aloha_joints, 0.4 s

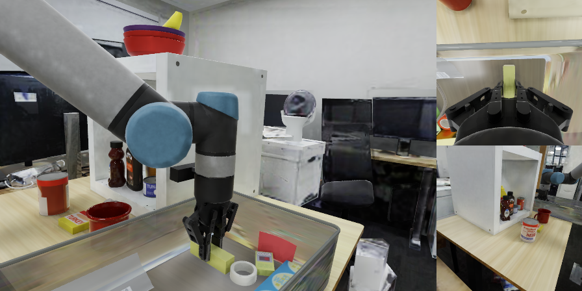R joints -222 -62 100 -127 -90 -125, 538 -311 33, -1 0 -100, 99 -12 -1, 24. Camera 140 -600 330, 80 57 -18, 58 -81 4
[-3.882, -1.088, 1.741, -2.217, -1.573, -2.188, 0.28]

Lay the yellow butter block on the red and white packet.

[-3.886, -1.150, 1.711, -2.126, -1.573, -2.192, 0.00]
